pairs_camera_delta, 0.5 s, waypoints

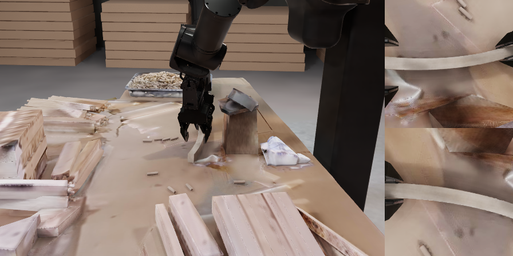R 28 -8 1469, 0 98 20, -100 2 -6, 18. L 12 30 1270, 5 80 60, 97 9 -20, 51. Camera 580, 0 -93 -38

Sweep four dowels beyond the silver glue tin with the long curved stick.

R: position x=+1 y=+6 z=+1 rotation rx=+0.0 ry=+0.0 rz=-0.1 grip=-18 | L: position x=+0 y=+40 z=+19 rotation rx=-0.1 ry=+0.4 rz=-0.2 grip=-5
